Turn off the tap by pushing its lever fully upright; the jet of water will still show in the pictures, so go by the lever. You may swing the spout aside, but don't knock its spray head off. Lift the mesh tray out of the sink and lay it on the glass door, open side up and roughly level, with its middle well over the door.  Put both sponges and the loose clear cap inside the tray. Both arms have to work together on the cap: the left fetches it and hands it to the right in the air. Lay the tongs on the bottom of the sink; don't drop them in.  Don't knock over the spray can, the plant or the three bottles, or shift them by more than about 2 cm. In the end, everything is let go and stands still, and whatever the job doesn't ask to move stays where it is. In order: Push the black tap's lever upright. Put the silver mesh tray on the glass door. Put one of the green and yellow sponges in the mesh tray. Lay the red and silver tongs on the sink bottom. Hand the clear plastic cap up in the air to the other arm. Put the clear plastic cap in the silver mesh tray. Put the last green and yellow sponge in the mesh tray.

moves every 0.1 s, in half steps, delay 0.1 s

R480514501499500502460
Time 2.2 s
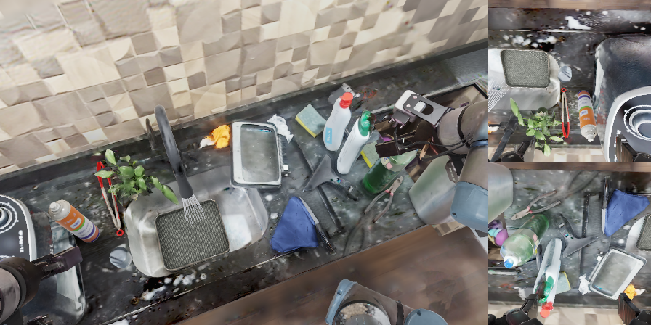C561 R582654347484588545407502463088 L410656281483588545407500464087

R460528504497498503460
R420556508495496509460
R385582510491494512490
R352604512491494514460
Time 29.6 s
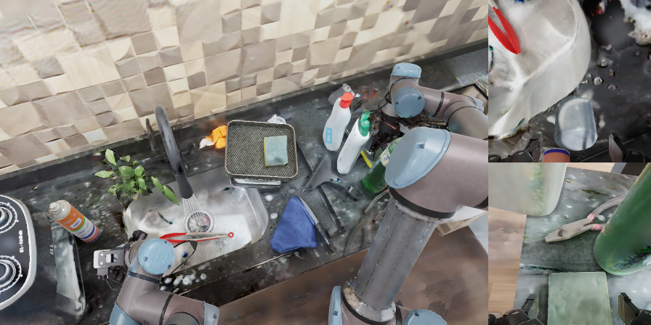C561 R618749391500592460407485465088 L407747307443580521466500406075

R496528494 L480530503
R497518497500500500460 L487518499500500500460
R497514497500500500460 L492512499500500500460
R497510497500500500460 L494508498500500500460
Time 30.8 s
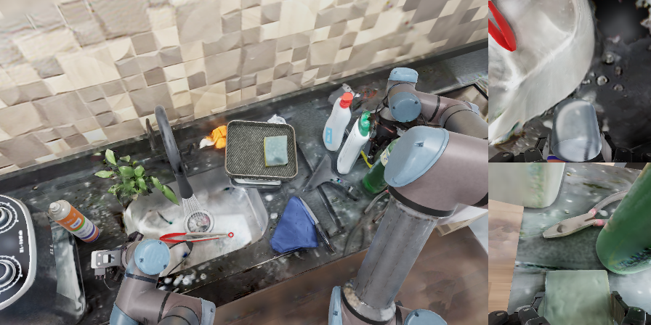C561 R618752391500592460408485465074 L405750307443580521465500406060

hold
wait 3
R500476500500500500460 L500482500500500500460
R500452500500500500460 L500464500500500500460
R504402512499502502460 L509432504500506500460
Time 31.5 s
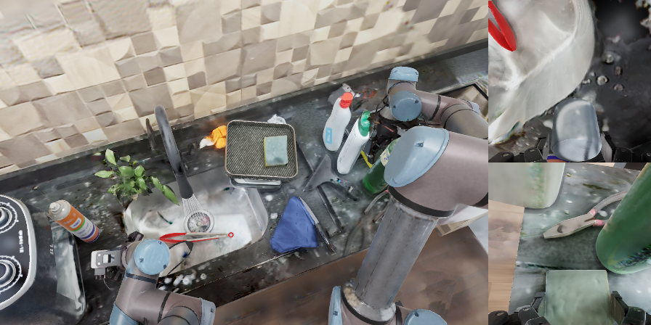C561 R618750391500592460407485465074 L405749307443580521465500406060

R507360522499502504490 L518404505500512500490
R503324544498506506460 L544386513502530501460
R499300559497508507460 L569376520504546501460
R480290576497512507466 L600382529504568501460
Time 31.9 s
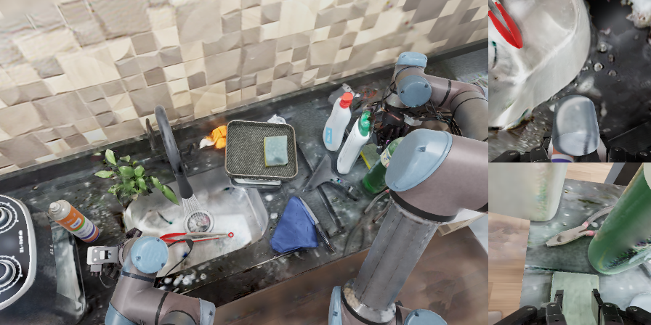C561 R618736394499592460407484466034 L407740308444580524461500408052

R465286587497514507466 L624392534506584502490
R438294590498514506478 L642410537506596502490
R414300591499516504492 L652422540507602503490
R383316582499516502500 L658434541507604503490
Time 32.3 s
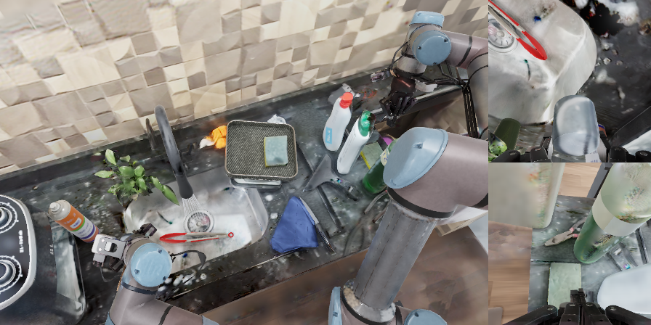C561 R614710404494591459406481471001 L421726313455579542434502425052

R357330572499518502500 L660442541507606503490
R326358552500518500500 L660448541507606503490
R302384536501518498500 L662452542507608503490
R284424516501518498500 L662454542507608503490
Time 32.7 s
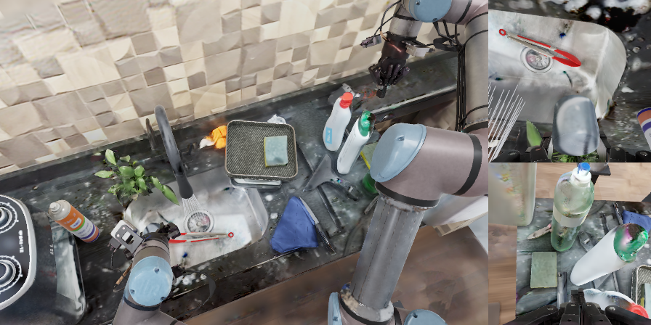C561 R596687414490591460404481479001 L442718319480577561406503465052

R271456501501516496500 L662456542509608504490
R265494488501516496500 L661458544510608502490
R264524479503516497500 L659458543510608502490
R268554474503514497500 L658460545510608502490
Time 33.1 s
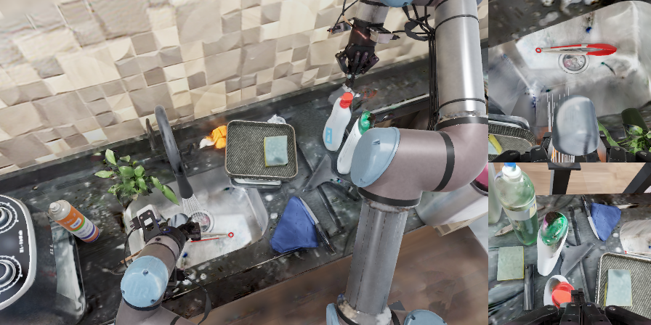C561 R568682415489592462403482485001 L462714324509575566401503510052

R272572469503514497500 L656460544510608502490
R278592465503514497500 L656462546508608501490
R283606463503514497500 L653464548508608501490
R291622463505512498500 L651466549508608501490
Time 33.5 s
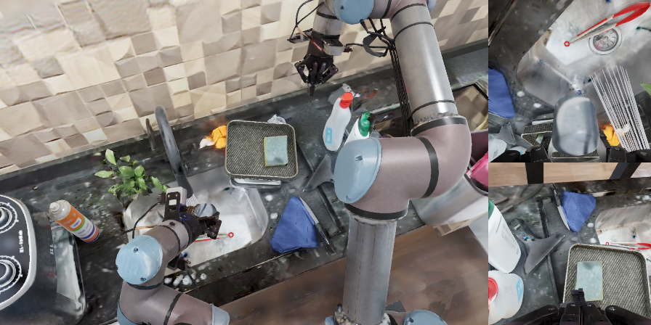C561 R541691411488592464402484491001 L481709329537573558415501553052

R298634462505512498500 L648466550508608501490
R312650465503510499500 L638468548506602500490
R322664467503510499500 L628470546507596498490
R350686473501508498500 L605476540504580500490
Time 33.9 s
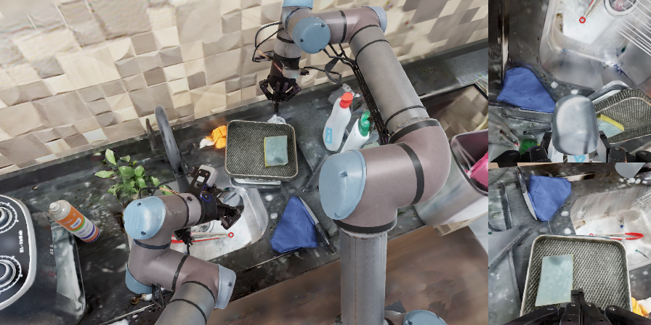C561 R517707407487593466401485495001 L498705335558572538446499584052

R371702479499508497500 L586480533503566499490
R409692485 L558488522503544499490
R440680490 L536492514501526498490
R466640494 L519496507501514498490
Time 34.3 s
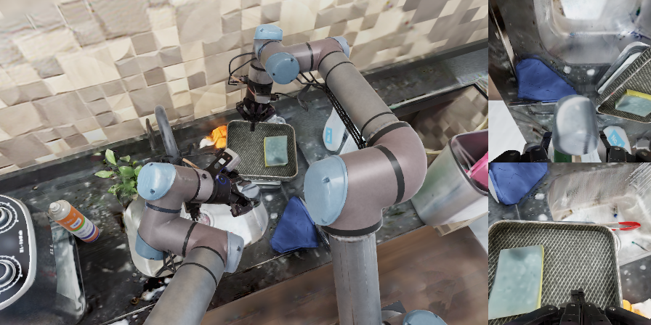C561 R503729405487593467401485498001 L508703339566571524469498595052

R482606495 L509500504500506500490
R493570495 L504500501
R497546497
R499530497500500500540
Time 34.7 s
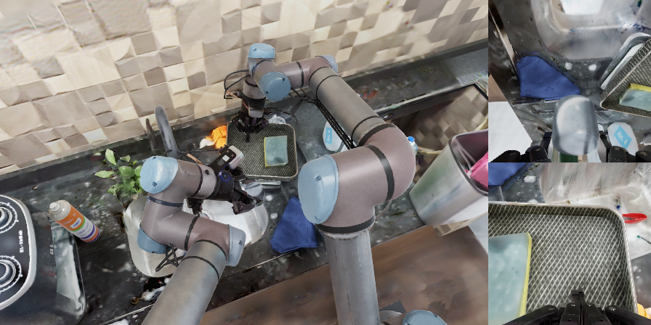C561 R501740405487593467401486499001 L509702339567571522471498596052

R499520497500500500540
R501514498500500500540
R501510498500500500540
R501508498500500500540
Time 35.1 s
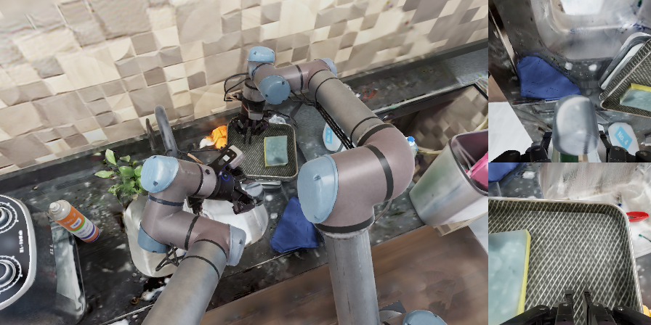C561 R501742405487593467401486499028 L509702339567571522471498596052

R501506498500500500540
R500504500500500500540
R500502500500500500540
R500502500500500500534
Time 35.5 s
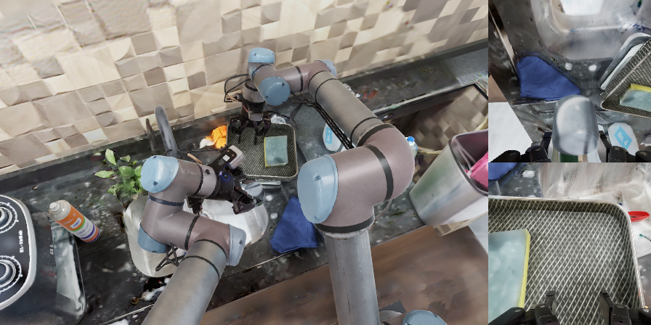C561 R501743404487593467401486499058 L509702339567571522471498596052

R500500500500500500520
R500500500500500500507
R500500500500500500505
hold
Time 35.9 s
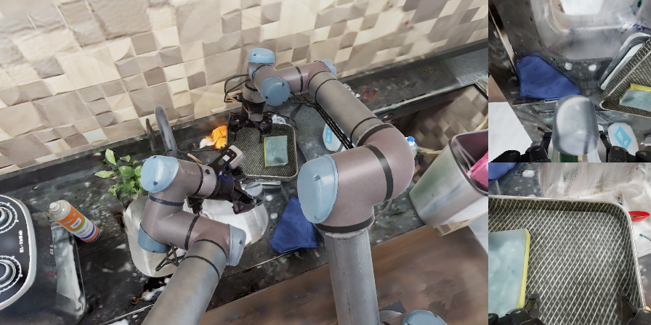C561 R501743404487593467401486499086 L509702339567571522471498596052

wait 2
R500474504
R503450508
R507420505502494505500
R513396501507488509500
R522384476518470520500
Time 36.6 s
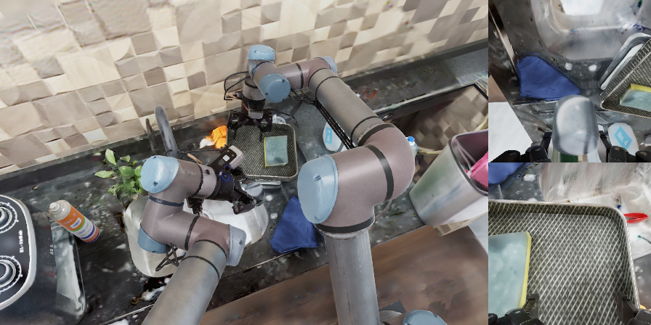C561 R501738405486593467401485498085 L509702339567571522471498596052

R529382451529454530500
R536392417539434543500
R541402393550420553500
R543416375557410558500
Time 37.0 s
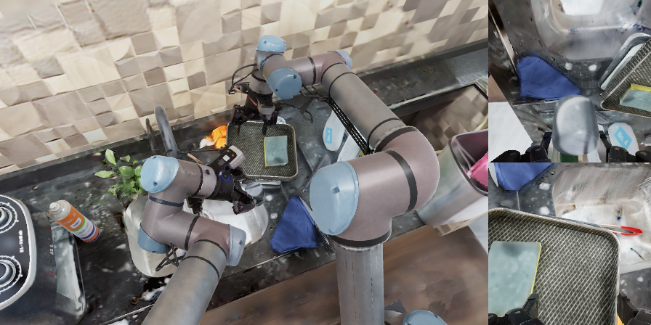C561 R504726400481594473405475480085 L509702339567571522471498596052

R544428363560404561500
R544438356561402564500
R542444351563400565500
R540448350563400565500
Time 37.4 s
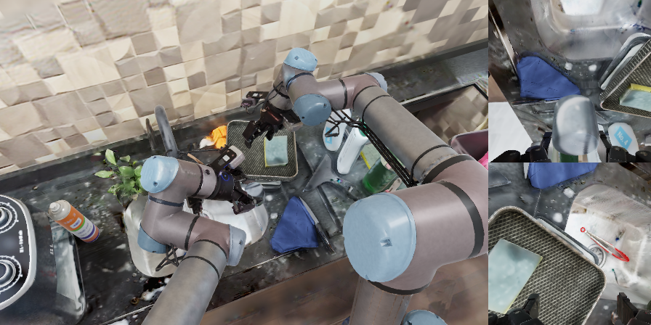C561 R510716382462591486434463435085 L509702339567571522471498596052

R537450347565400565500
R533450346565400565500
R527452344565402565500
R520454347561406564500
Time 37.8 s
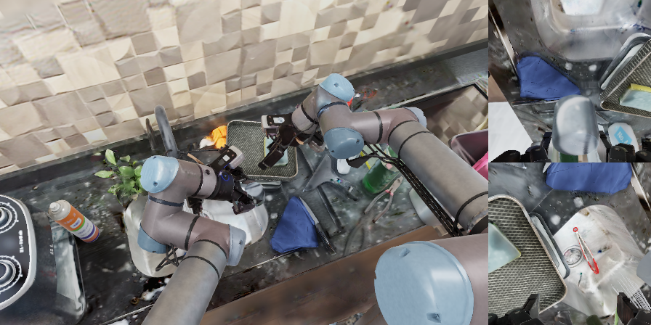C561 R514710364443582488478471407085 L509702339567571522471498596052

R514456351560410561500
R508462372551424551500
R504468393541438543500
R502478428529458530500
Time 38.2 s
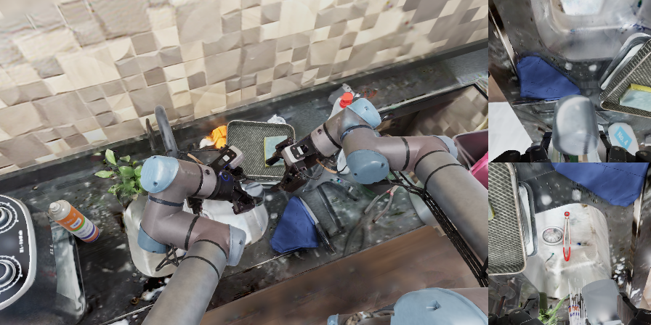C561 R516705347430569483517493402085 L509702339567571522471498596052

R500486455519474518500
R500492477511486511500
R501494487505494504500
R500496494
